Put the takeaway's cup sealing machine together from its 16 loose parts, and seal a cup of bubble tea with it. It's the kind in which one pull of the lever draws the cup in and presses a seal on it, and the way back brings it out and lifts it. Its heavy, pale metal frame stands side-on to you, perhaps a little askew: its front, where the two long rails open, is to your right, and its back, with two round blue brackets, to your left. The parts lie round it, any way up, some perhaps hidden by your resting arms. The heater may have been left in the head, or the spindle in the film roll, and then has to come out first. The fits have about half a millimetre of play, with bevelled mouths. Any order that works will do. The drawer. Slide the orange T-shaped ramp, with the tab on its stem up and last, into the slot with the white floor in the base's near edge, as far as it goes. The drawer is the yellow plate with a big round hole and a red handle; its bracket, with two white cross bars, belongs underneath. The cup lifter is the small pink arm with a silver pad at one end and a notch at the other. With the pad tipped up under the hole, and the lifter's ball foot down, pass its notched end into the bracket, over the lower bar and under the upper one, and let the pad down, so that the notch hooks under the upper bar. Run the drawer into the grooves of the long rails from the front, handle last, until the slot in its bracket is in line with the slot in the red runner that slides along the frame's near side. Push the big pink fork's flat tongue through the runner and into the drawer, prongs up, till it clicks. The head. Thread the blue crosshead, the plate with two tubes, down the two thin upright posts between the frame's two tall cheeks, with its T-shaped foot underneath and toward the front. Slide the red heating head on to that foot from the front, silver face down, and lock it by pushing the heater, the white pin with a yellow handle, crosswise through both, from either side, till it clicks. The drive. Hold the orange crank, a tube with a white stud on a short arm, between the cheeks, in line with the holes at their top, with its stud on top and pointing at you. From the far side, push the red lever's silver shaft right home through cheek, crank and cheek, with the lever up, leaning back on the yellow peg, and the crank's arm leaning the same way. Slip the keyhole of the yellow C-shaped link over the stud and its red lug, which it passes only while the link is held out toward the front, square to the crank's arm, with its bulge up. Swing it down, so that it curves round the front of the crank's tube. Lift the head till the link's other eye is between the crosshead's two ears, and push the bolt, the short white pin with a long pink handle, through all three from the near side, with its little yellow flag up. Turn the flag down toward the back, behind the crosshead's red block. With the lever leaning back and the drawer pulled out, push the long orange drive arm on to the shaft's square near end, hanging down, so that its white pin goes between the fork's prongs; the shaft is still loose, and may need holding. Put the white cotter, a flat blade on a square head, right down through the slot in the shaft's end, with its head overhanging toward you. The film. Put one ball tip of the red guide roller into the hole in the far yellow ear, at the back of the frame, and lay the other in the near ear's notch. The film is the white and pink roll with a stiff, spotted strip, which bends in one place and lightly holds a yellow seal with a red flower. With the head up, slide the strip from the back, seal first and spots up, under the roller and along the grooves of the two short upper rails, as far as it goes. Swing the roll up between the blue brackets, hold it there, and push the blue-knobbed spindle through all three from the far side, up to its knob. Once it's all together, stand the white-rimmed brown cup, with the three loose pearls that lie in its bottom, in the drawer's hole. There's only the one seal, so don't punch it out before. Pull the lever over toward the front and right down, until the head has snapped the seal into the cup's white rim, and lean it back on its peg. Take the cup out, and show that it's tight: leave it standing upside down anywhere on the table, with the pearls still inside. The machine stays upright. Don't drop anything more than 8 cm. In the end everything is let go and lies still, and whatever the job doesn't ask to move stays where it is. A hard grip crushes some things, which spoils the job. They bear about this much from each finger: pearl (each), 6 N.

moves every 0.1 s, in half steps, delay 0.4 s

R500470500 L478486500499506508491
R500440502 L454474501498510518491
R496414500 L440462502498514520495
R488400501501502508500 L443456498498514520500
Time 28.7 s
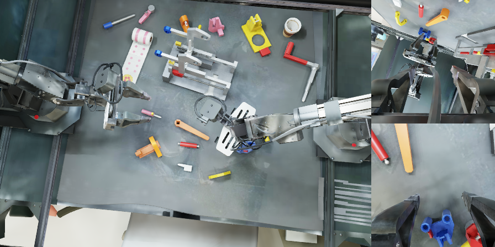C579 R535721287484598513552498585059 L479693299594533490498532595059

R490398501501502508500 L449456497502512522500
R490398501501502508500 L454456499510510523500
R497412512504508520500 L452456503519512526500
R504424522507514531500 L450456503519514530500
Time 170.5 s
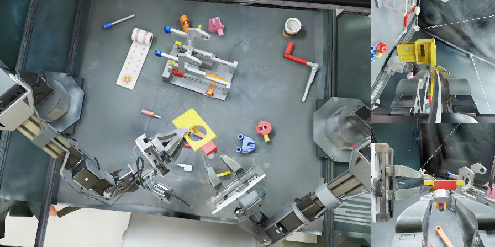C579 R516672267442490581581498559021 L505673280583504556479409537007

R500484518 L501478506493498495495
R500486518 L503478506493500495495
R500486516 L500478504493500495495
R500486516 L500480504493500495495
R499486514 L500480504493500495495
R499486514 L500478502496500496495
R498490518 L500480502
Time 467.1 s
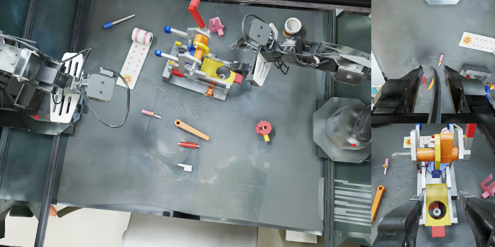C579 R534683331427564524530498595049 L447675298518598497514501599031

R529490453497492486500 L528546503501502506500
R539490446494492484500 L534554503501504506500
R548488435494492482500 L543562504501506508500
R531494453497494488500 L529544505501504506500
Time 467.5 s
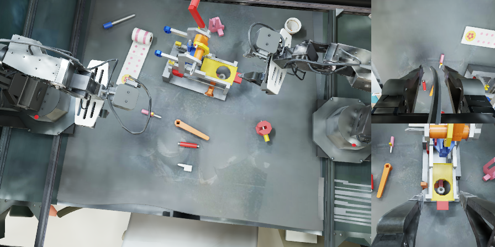C579 R543680323435573520526497596049 L455685299513599497519500598031

R533496452497494486500 L529544505501504506500
R543498445494494484500 L536550502501504506500
R552496434494492481500 L545558504501506506500
R533500452497492486500 L532536503
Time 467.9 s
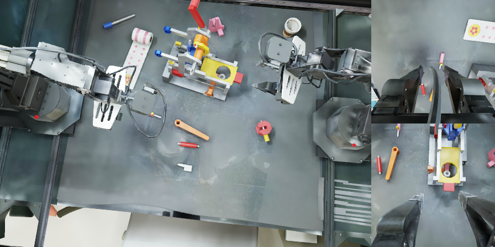C579 R550677315440578517523497597049 L461694299509600498522500598031

R535500452497492486500 L536534502500504502500
R543496447494494482500 L542540502500504502500
R552496434494492479500 L551552503500506504500
R534496454496492484500 L536534502
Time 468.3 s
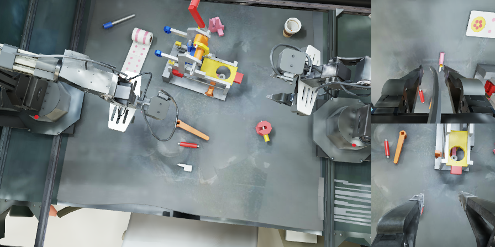C579 R559675306446583513520498598049 L467703299504600498525501597031

R532492455497492486500 L535530505500506504500
R534490454494494484500 L536532502501508506500
R535490450494492482500 L536532502501508506500
R530492457496492484500 L532526503500508504500
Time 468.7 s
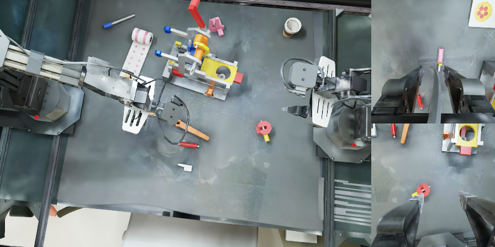C579 R568675298454588509517499598049 L473712299501600499528501596031

R519496468499494488500 L524514504
R513496473497494486500 L516502502
R512496475496494484500 L510494503
R510496477496494484500 L508492501
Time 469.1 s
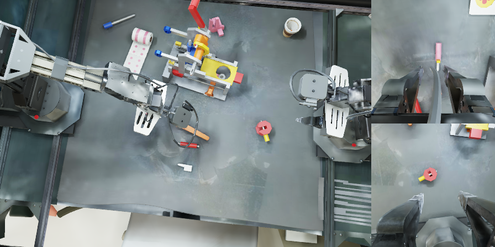C579 R575673292461592506516500599049 L478719300496600500534502594031

R506498477497494486500 L506492501
R506500479497494488500 L504490502
R504500481497494488500 L504490504
R504500479497494488500 L504490502
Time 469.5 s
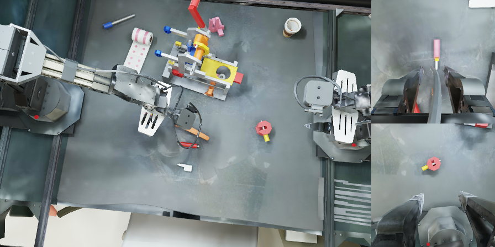C579 R579672289467594504513501599049 L480720300495600500534502594031

R504500479497494488500 L504490502
R500500484499496490500 L504490502
R495502488499496492500 L504490502
R493502491 L504490502
